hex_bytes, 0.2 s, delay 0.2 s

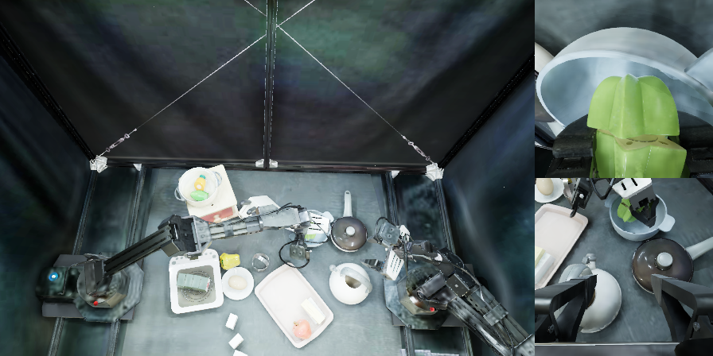R 305 1111 314, -66 70 27, 44 6 90, 59. L 168 1223 436, 35 91 21, -93 30 23, 25. Camera 1247, 1 90 44, 100 -2 0

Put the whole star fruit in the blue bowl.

80080080080080080000080E7FC8087FD78B9B9FFF
